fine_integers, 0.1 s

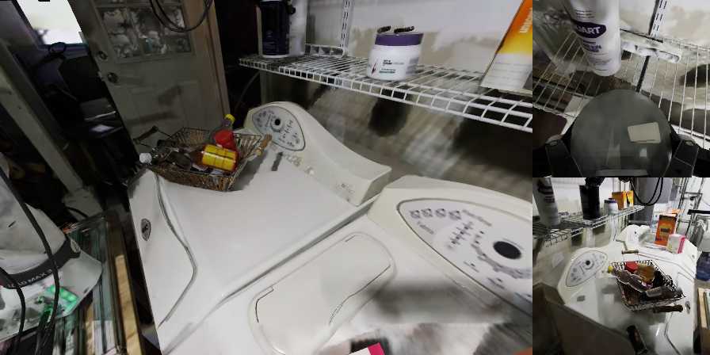R 753 91 441, 63 21 -75, 32 -95 0, 85. Camera 277 -535 440, 43 67 -61, 82 -57 -4
75308,9145,44117,-27990,-4644,-10616,8460

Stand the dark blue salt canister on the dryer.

74825,9471,45268,-27881,-4728,-10655,4457
